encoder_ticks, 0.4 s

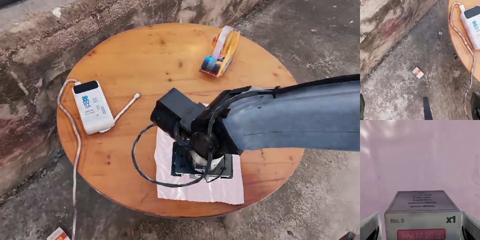R joints 45 98 53 -37 12 53, 240 -120 25, 24 -5 -97, -15 -99 2, 71. L joints 12 76 98 -84 6 12, 272 348 319, 47 -2 -88, -3 -100 0, 98. Camera 6 -31 529, 58 -9 -81, -10 -99 5
2560,3161,2650,1624,2188,2646,71,2181,2911,3161,1091,2120,2185,98

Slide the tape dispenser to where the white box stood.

2527,3133,2735,1527,2195,2624,98,2181,2911,3161,1091,2120,2185,98
